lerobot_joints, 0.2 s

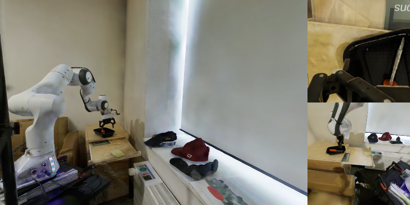R joints 23 50 -4 -88 -3 146 -36, 698 236 103, 15 -3 -99, -83 54 -15, 91. Camera -380 -821 555, 88 46 -12, 46 -89 2
{"j1.pos": 22.7, "j2.pos": 50.2, "j3.pos": -3.7, "j4.pos": -88.4, "j5.pos": -3.2, "j6.pos": 146.4, "j7.pos": -35.9, "grip.pos": 100}

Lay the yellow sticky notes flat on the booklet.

{"j1.pos": 14.9, "j2.pos": 38.5, "j3.pos": -0.3, "j4.pos": -107.4, "j5.pos": -2.0, "j6.pos": 150.9, "j7.pos": -46.6, "grip.pos": 100}
